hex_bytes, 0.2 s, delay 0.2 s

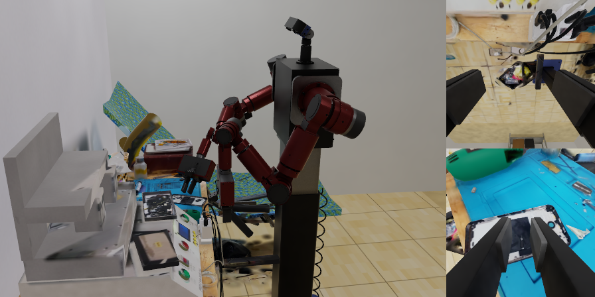R -152 814 1719, -34 71 -62, -88 0 48, 20. L 8 725 1355, 1 100 2, -9 -2 100, 78. Camera 864, 0 34 94, 100 0 0

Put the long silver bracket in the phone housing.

5BFA666127BF6E7859BA6800800800800800800015
